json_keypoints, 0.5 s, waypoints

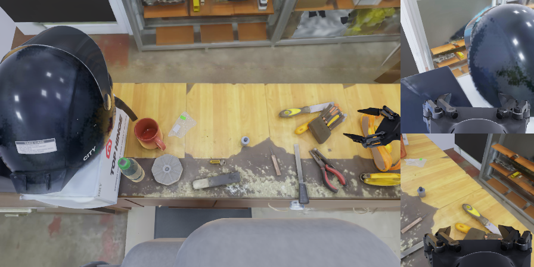R 407 -453 194, 49 51 -71, 80 -59 12, 89. L 301 570 370, 72 -40 -57, -48 -88 0, 89. Camera 112 17 926, 34 0 -94, -1 -100 0
{"right": {"points": [348.7, -514.6, 278.7, 363.9, -420.9, 187.3, 451.0, -485.6, 200.8]}, "left": {"points": [214.7, 617.7, 438.8, 274.6, 522.1, 370.4, 327.5, 617.9, 370.5]}}

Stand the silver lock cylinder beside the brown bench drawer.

{"right": {"points": [439.9, -344.3, 266.1, 412.4, -287.8, 150.2, 519.1, -293.2, 173.8]}}
